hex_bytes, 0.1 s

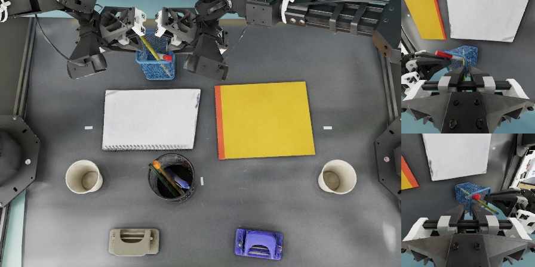R -76 685 392, -57 82 0, -82 -57 0, 13. L -155 681 394, 49 87 2, -87 49 1, 8. Camera 785, -2 96 28, 100 2 0

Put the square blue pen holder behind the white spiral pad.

7FE7EE819800800800FFF80180C821800800800FFF
